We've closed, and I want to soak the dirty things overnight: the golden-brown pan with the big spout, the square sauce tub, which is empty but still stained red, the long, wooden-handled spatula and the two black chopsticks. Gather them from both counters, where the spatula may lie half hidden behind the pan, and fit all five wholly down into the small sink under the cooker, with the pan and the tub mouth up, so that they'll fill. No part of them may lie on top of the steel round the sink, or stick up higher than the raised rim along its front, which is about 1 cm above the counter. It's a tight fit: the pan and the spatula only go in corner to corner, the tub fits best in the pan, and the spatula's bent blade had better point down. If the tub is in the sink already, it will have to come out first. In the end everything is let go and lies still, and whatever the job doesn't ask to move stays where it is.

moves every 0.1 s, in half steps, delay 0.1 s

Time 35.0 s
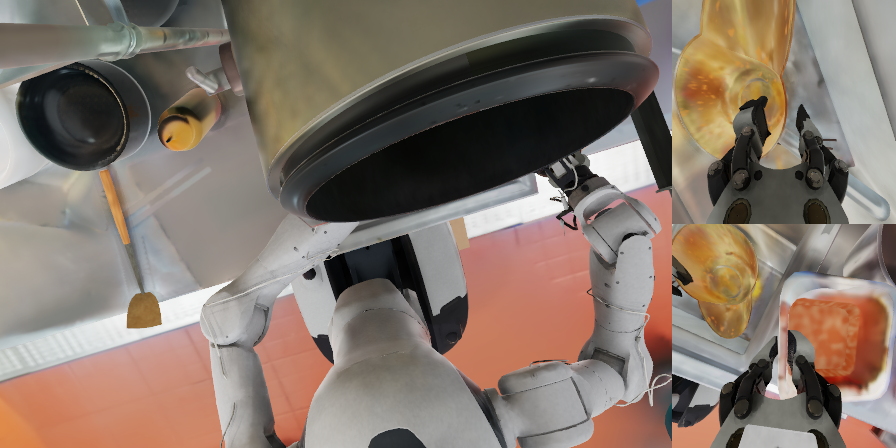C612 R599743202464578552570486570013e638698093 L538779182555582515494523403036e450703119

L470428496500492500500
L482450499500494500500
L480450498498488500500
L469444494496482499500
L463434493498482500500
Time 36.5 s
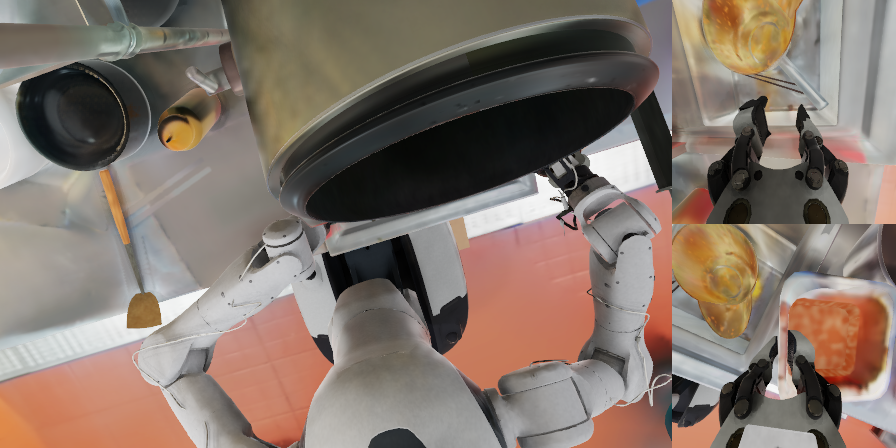C612 R599743202464578552570486570013e638698093 L506757173546585526526516405036e421698101

L442498483496486501500
L426500482496482501500e465490447
L452500485498488500500e479496459
L454500485498488500500
L442496483496486499500
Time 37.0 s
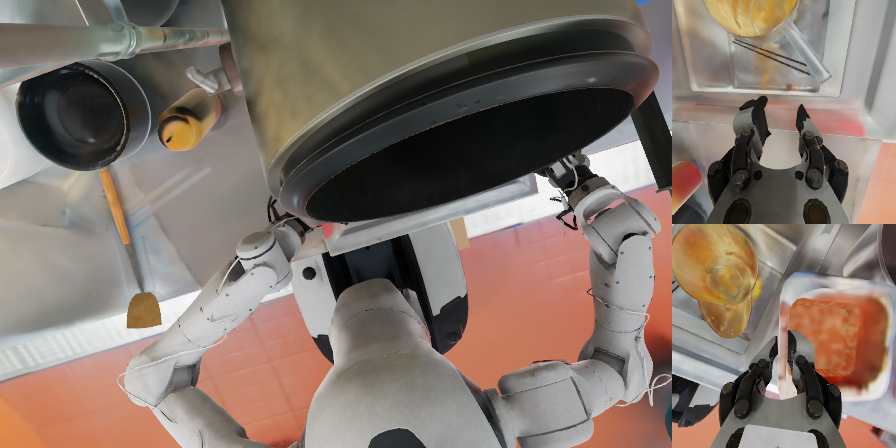C612 R599743202464578552570486570013e638698093 L493758168542586528536513407036e414695092

L426498480496482501500
L452498487498488502500
L454500483498490502500
L443498481496486499500
L427500478496482501500
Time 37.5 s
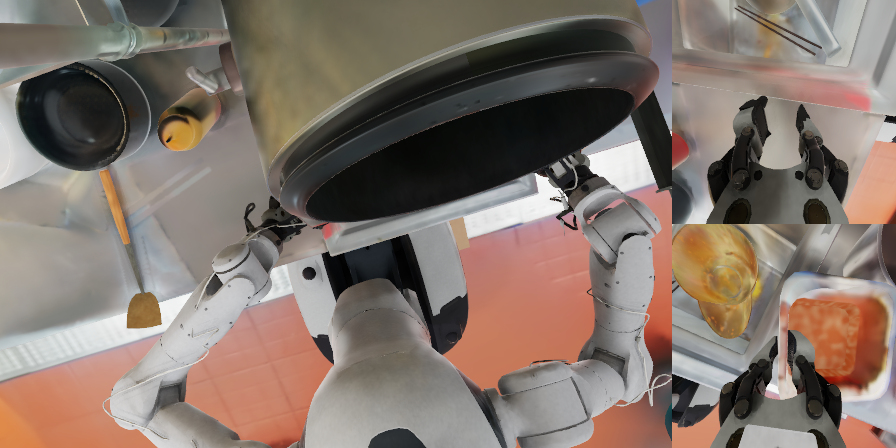C612 R599743202464578552570486570013e638698093 L479758164538587530546510412036e407690083

L452498487498486502500
L454498483498486502500
L443496479496484499500
L426498474496482501500
L450498484498488502500e490480466
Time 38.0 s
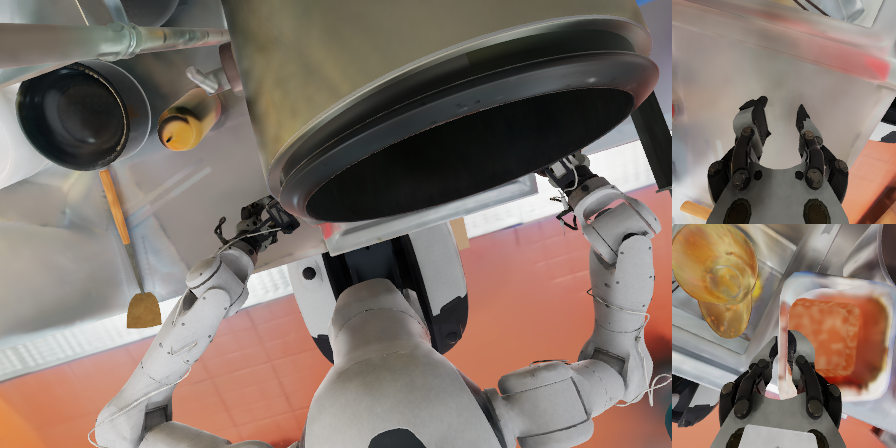C612 R599743202464578552570486570013e638698093 L464758159533589532557508418036e402682074

L455498481498486500500e492480466
L445496477496482499500
L428498470496480501500
L452496483498488502500
L453498479498486502505
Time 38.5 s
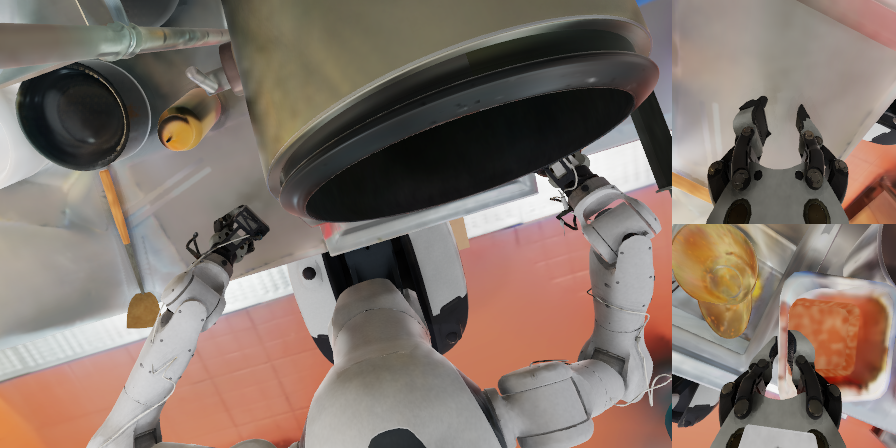C612 R599743202464578552570486570013e638698093 L450757153529590534568506427036e399674065

L446494475496482499505
L429496466496478501500
L453496481498486502500
R470500498500496502490 L453498477496486501500
R440500497502492502490 L446494473496480499500
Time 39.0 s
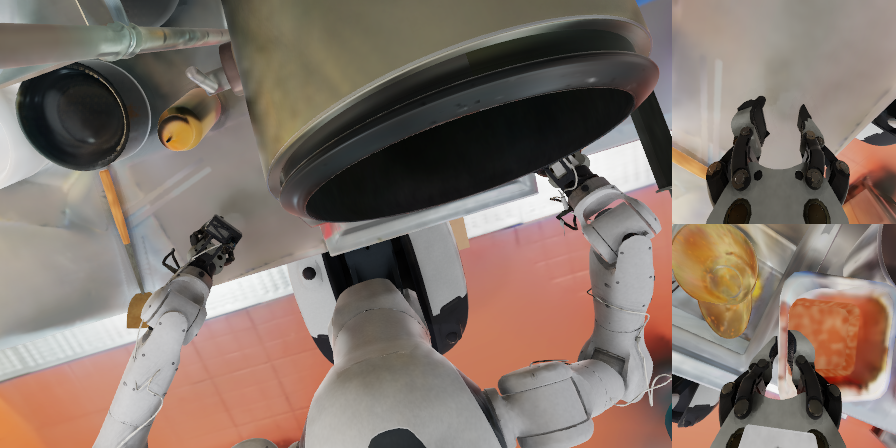C612 R598743202464578551570486570013e638699094 L438757147524591535577504436040e397663059

R420498495504490503490 L429494466496476501500
R445498498502492502490 L452496477498484502500
R445498498502492502490 L454498475498484502500
R435498498504492501490 L447496468496480499500
R420498493504490503490 L434496459494476501500
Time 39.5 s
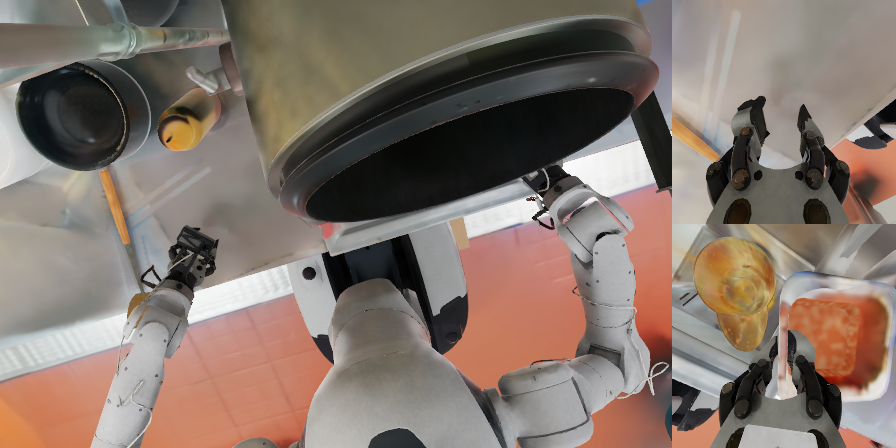C612 R582744201459576550565486575013e637701097 L424755139518592536587502451040e397651054

R442496495502494502490 L452496473496484501500
R444498495502494500490 L455496471496484501500
R434500494502492500490 L449494466496478499500
R420500491502490502490 L435494457496474501500
R444498495502494502490 L455496469498482502500
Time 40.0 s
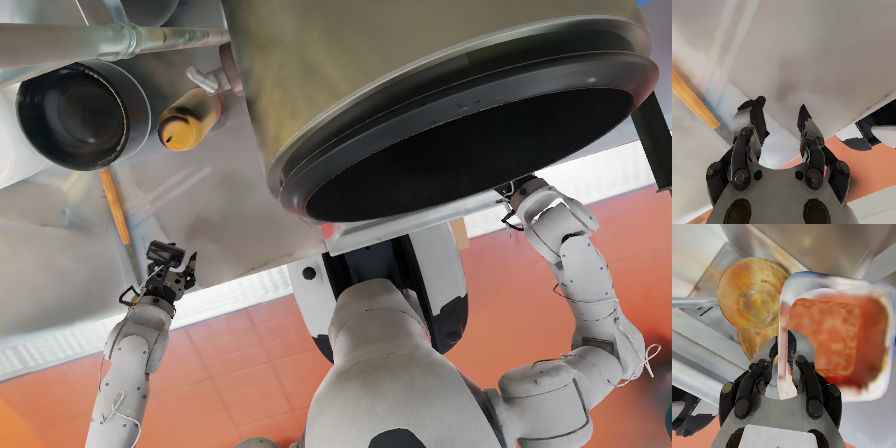C612 R568744200456575549562486578013e635704102 L412754132512593536594501466040e399642052

R443500491502494500490 L455496469496482501500
R435504488502494498490 L449494466496478499500
R420502483500492500490 L436494459496476501500
R443500489 L457496469496484499500e507468505
R443500489500494500490 L457496469496482499500e507470507
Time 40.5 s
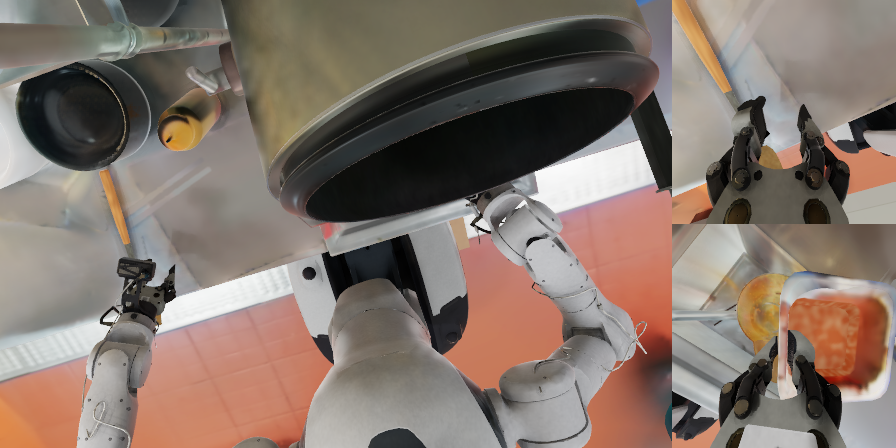C612 R553745197454575547558485580013e631708108 L400752124506594535598500483040e401633050

R436508484 L449494466496478499500
R426508480500494500490 L440492460496476501500
R444504485 L457494469498484502500
R459512490 L464496475498486502500
R467520492 L468496478498486500500
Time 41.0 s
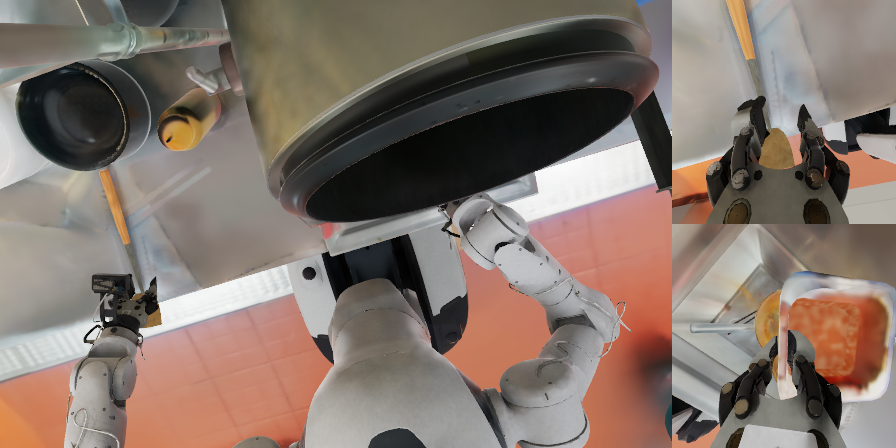C612 R539748194454576546555484582013e625713112 L389751116500595533600500500040e403627051

R467522490 L467496480498488500500
R473516493 L474496485498490500500
R479514494498498500490 L479496490500492500500
R483510495 L483496491500492500500
R486508497 L485496491500494500500
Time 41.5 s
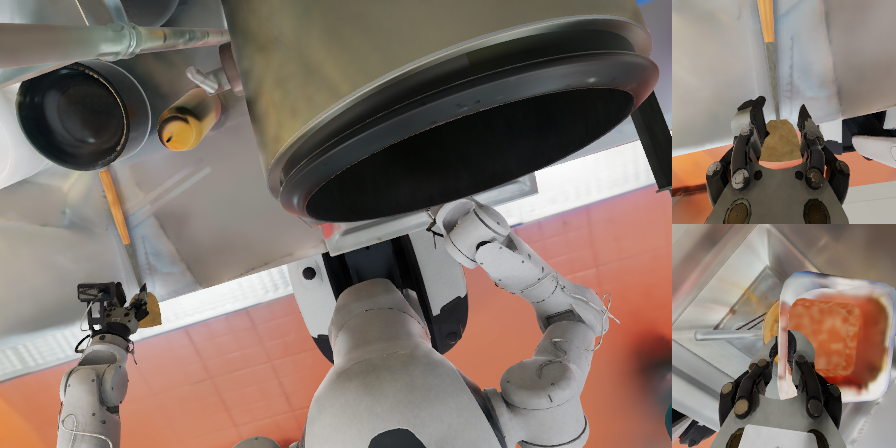C612 R533752192453576545554485583013e621716112 L383750112498595531600499507040e403625050

R488508498 L485496493500494502500
R488508498 L487498495
R488508498 L487498495500494500500
R488506498 L489498494
R494504499 L493498497
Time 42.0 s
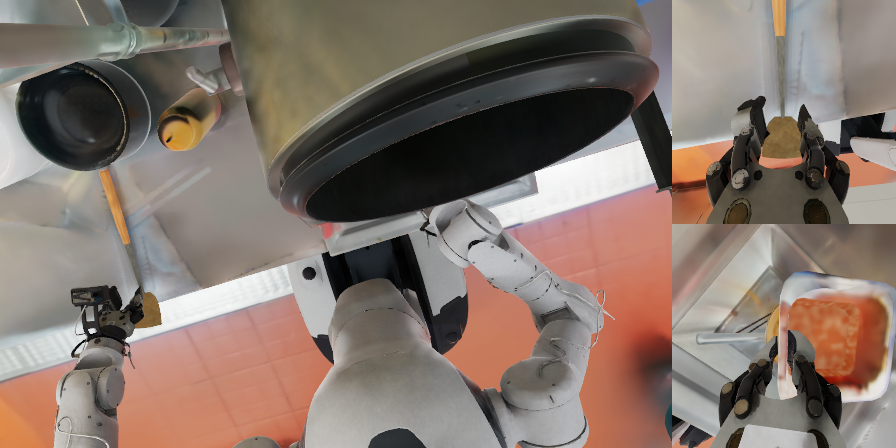C612 R531754191453577544554485583013e619717113 L380750110497595531599499512040e404625050

L496498499
hold
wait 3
L498522512
L498548520
L501562525500500500496
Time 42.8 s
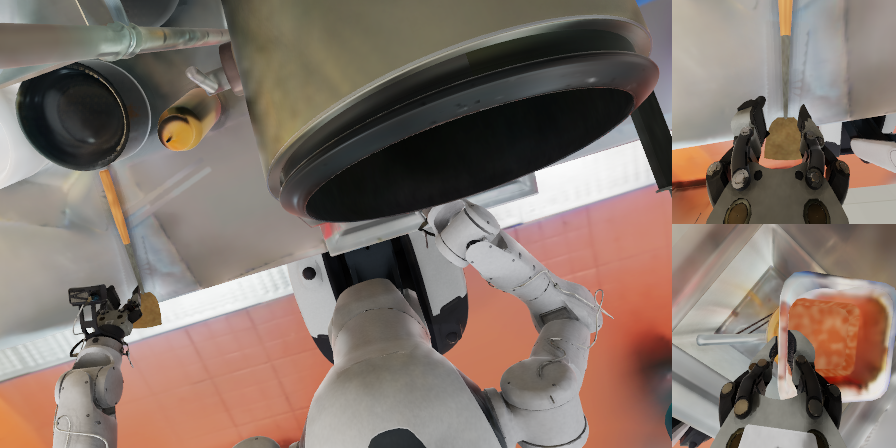C612 R530754191453576544554485583013e619717113 L379752111496595531599500512040e403627051

L502562523
L501550518
L501540514
L498526510
L500518508
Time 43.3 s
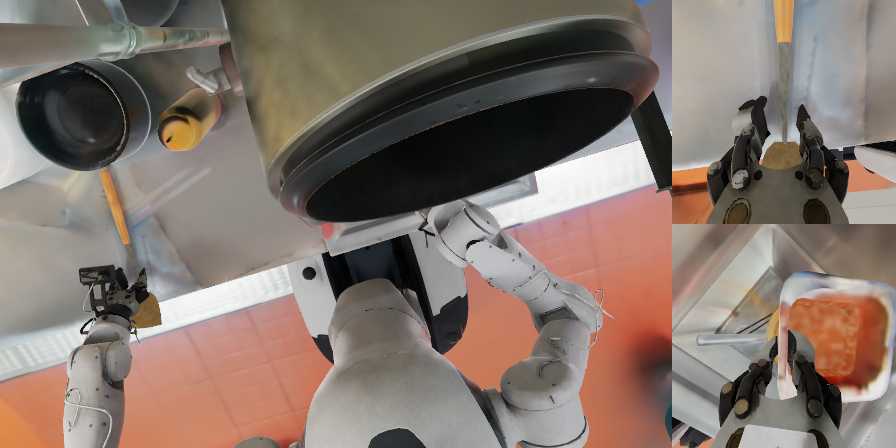C612 R530754191453576544554485583013e619717113 L379765115496595531599500513037e399640052

L499510504500500500463
L502504502500500500463
L506504501498500500475
L504502499498500500491
L504502501500500500491
